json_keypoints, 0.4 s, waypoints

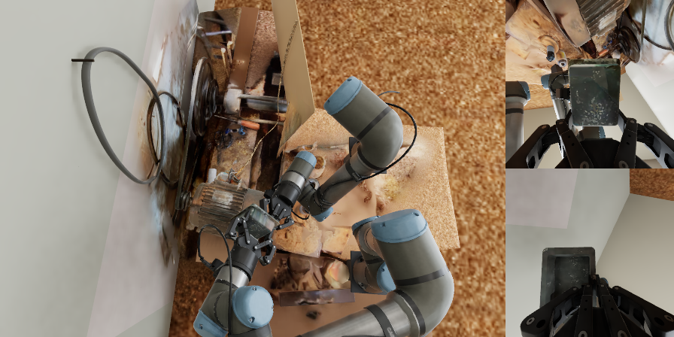R 449 142 477, 42 86 28, -80 50 -34, 8. L 470 117 527, -29 -81 -50, 80 -50 34, 80. Camera 487 198 1403, 2 -26 -97, -100 -7 0
{"right": {"points": [398.9, 39.0, 442.8, 460.4, 135.5, 481.4, 438.2, 149.5, 471.9]}, "left": {"points": [505.5, 214.3, 587.7, 510.2, 91.8, 544.3, 430.3, 141.9, 510.1]}}

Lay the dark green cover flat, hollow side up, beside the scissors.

{"right": {"points": [398.8, 35.4, 453.6, 457.8, 136.2, 482.8, 441.6, 145.7, 475.6]}, "left": {"points": [508.0, 219.4, 583.1, 495.6, 103.7, 541.0, 446.6, 132.5, 519.8]}}
